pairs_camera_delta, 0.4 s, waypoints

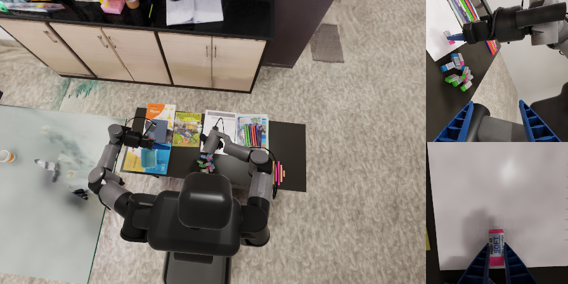R 3 28 1280, 2 9 100, 99 11 -3, 16. L -253 35 1086, 96 22 20, 18 10 -98, 54. Camera 1266, 1 -30 -95

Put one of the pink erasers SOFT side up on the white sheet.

R: position x=+1 y=+5 z=+15 rotation rx=-0.3 ry=+0.0 rz=-0.1 grip=-15 | L: position x=+0 y=+0 z=+0 grip=+1
